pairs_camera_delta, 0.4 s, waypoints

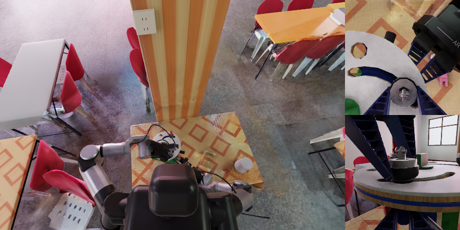R -7 295 1106, -79 -60 15, 60 -71 37, 16. L -13 269 1063, 54 34 77, 14 86 -48, 33. Camera 1314, -2 -48 -88

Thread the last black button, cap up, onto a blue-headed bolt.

R: rotation rx=+0.1 ry=-0.1 rz=+0.1 grip=-16 | L: position x=-1 y=-8 z=-16 rotation rx=-0.2 ry=-0.1 rz=+0.1 grip=+13
